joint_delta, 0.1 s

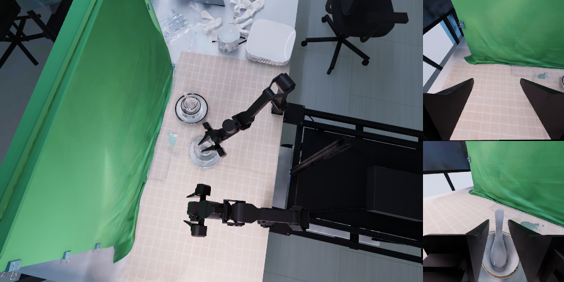R joints 44 102 48 37 6 2, 366 34 134, 75 59 -30, 62 -79 0, 34. L joints 6 72 82 -49 0 1, 354 335 310, 77 7 -64, 9 -100 -1, 85. Camera 258 353 1322, 5 -29 -96, -98 -19 0

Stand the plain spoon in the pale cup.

R500500501498500500499 L500500500500500500501
